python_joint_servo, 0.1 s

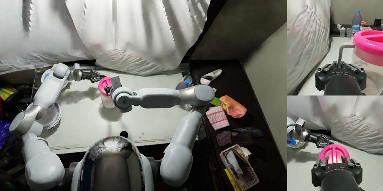R joints 27 61 -59 122 142 -14 80, 477 22 300, 63 19 -75, 30 -96 0, 43. L joints 18 -54 19 -59 -32 7 66, 612 49 154, 15 -89 -42, -99 -16 0, 9. Camera 7 -6 1165, 41 -17 -89, -7 -99 15
right.servo_j([0.471, 1.060, -1.025, 2.121, 2.485, -0.240, 1.395])
right.gripper.move(0.043)
left.servo_j([0.314, -0.947, 0.327, -1.035, -0.557, 0.119, 1.149])
left.gripper.move(0.009)

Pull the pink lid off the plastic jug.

right.servo_j([0.479, 1.066, -1.086, 2.100, 2.450, -0.227, 1.340])
right.gripper.move(0.037)
left.gripper.move(0.000)
